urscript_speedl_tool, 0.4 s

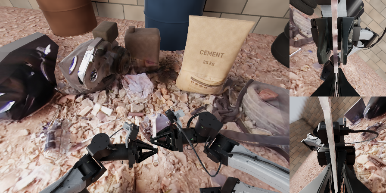R 23 495 213, -100 3 -8, -3 68 73, 21. L 21 524 185, 100 1 5, 5 -66 -75, 5. Camera 850, -2 77 64, 100 2 0

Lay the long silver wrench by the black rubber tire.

speedl(in_tool([0.000, 0.001, -0.001, 0.00, 0.00, -0.01]), a=5) # right
rq_move(219) # right
speedl(in_tool([0.000, 0.000, 0.000, 0.00, 0.00, 0.00]), a=5) # left
rq_move(255) # left
